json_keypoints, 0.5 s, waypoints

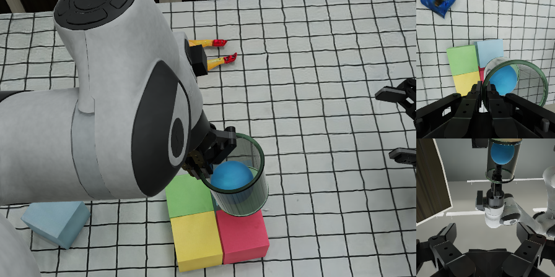R 432 -235 236, 1 94 35, -100 1 0, 85. L 390 24 216, -2 -24 -97, -1 -97 24, 5. Camera 112 29 839, 46 -3 -89, -6 -100 0
{"right": {"points": [431.6, -347.1, 194.2, 484.7, -234.9, 235.8, 379.7, -234.3, 236.0]}, "left": {"points": [392.1, 52.5, 332.5, 389.8, 11.8, 219.0, 390.0, 36.2, 213.0]}}

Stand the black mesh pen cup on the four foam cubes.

{"right": {"points": [430.4, -345.8, 196.6, 483.7, -233.4, 237.6, 378.7, -232.6, 237.7]}, "left": {"points": [385.2, 38.9, 291.6, 384.7, 29.2, 171.5, 384.9, 49.2, 171.6]}}
